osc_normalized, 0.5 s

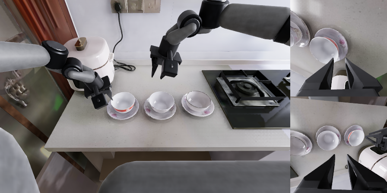R 461 16 208, 0 26 -97, 0 97 26, 32. L 446 223 91, 9 -23 -97, -35 90 -25, 32. Base. Camera 64 62 499, 70 0 -71, 0 -100 0

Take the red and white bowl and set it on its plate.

[0.000, 0.000, 0.000, 0.000, 0.000, 0.000, 0.26, -0.021, 0.044, 0.163, 0.000, 0.004, -0.001, 0.26, 0.000, 0.000, 0.000]
